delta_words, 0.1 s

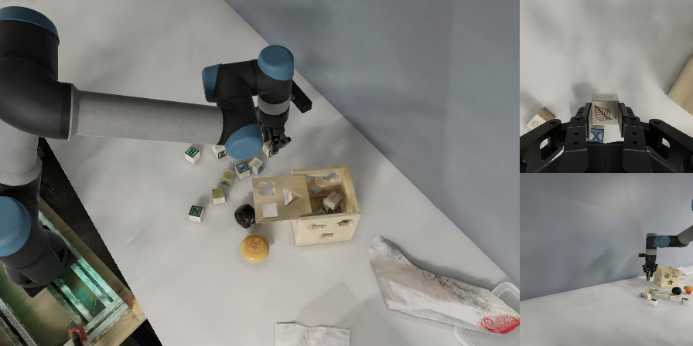R 29 977 711, -2 100 0, 52 1 -85, 28. Camera 1089, 0 85 53, 100 0 0

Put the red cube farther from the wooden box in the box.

R right 2 up 30 away 1 tipright 1 close 16
